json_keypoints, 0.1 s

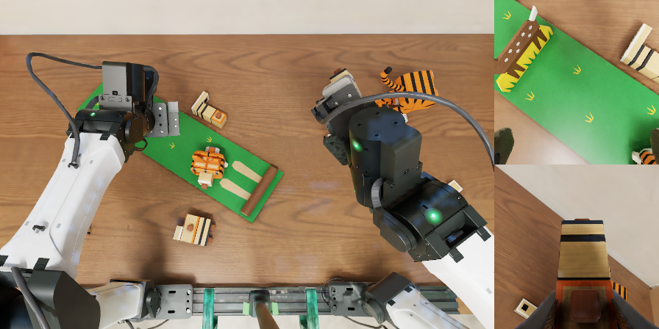R 326 -150 328, 90 -8 -42, 23 -75 62, 31. L 388 239 177, 54 6 -84, 4 -100 -5, 91. Camera 65 33 784, 33 -1 -95, -1 -100 0
{"right": {"points": [217.2, -141.1, 378.6, 319.9, -131.1, 312.3, 331.4, -169.2, 344.0]}, "left": {"points": [323.2, 232.0, 277.7, 389.8, 184.2, 174.1, 385.7, 294.7, 179.6]}}

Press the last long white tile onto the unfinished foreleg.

{"right": {"points": [216.6, -150.3, 400.0, 325.0, -158.4, 348.0, 327.9, -173.8, 360.4]}, "left": {"points": [358.0, 167.6, 263.1, 430.6, 122.3, 162.2, 427.0, 232.9, 171.1]}}
